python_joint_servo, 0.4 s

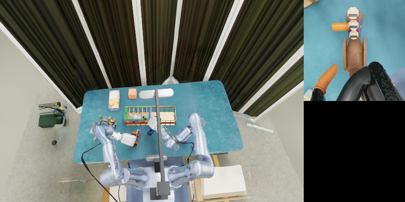R joints 87 -84 22 -124 5 82 -99, 377 -18 171, -1 -1 -100, 69 72 -1, 50, tips -41 87 122, -59 128 142, -43 77 79, -57 76 66, -73 78 57. L joints -75 -88 65 -56 105 106 27, 284 176 101, 8 -5 -100, -47 -88 1, 63, tips 17 84 131, 34 142 143, 30 84 80, 44 81 69, 59 84 56. Camera -103 22 1354, 51 -1 -86, -6 -100 -2
right.servo_j([1.516, -1.464, 0.383, -2.164, 0.090, 1.431, -1.722])
right.gripper.move(0.050)
right.move_thumb(-0.041, 0.087, 0.122)
right.move_index(-0.059, 0.128, 0.142)
right.move_middle(-0.043, 0.077, 0.079)
right.move_ring(-0.057, 0.076, 0.066)
right.move_little(-0.073, 0.078, 0.057)
left.servo_j([-1.311, -1.535, 1.126, -0.983, 1.831, 1.858, 0.468])
left.gripper.move(0.063)
left.move_thumb(0.017, 0.084, 0.131)
left.move_index(0.034, 0.142, 0.143)
left.move_middle(0.030, 0.084, 0.080)
left.move_ring(0.044, 0.081, 0.069)
left.move_little(0.059, 0.084, 0.056)

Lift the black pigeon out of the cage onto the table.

right.servo_j([1.433, -1.499, 0.221, -2.179, -0.216, 1.267, -1.729])
right.gripper.move(0.001)
left.gripper.move(0.068)
left.move_thumb(0.017, 0.084, 0.130)
left.move_index(0.034, 0.141, 0.143)
